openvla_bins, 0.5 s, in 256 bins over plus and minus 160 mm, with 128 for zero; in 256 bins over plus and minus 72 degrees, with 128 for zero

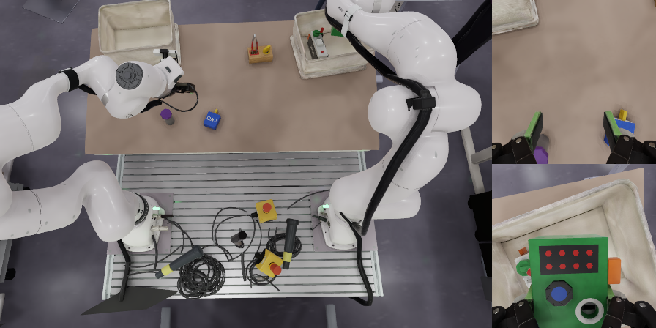R 364 -542 1093, 4 5 100, 99 14 -5, 71. L -241 -273 1068, 17 -13 98, 98 7 -16, 74. Camera 1069, -1 -28 -96

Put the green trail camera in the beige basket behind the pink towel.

155 156 200 130 132 143 96 128 128 128 128 128 128 230
